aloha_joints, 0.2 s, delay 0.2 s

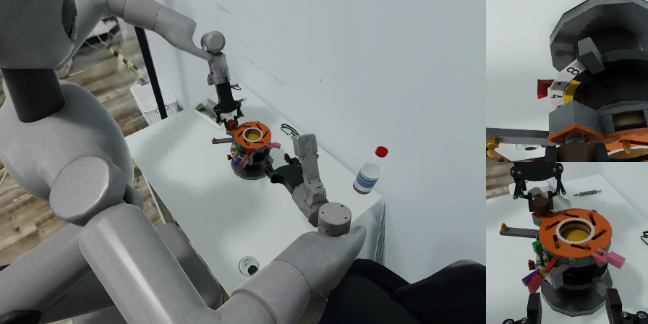R joints 109 87 -130 -96 73 -12 57, 400 -243 270, 31 90 -31, 94 -33 0, 49. L joints -106 24 127 -76 118 -7 56, 448 29 179, -14 -48 -87, 96 -28 0, 28. Camera 21 -565 878, 39 49 -78, 78 -63 0
[-1.850, 0.422, 2.213, -1.326, 2.067, -0.130, 0.979, 0.40, 1.900, 1.514, -2.263, -1.684, 1.277, -0.201, 1.002, 0.69]

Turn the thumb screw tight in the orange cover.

[-1.849, 0.420, 2.213, -1.322, 2.067, -0.130, 0.980, 0.61, 1.900, 1.514, -2.263, -1.684, 1.277, -0.201, 1.002, 0.71]
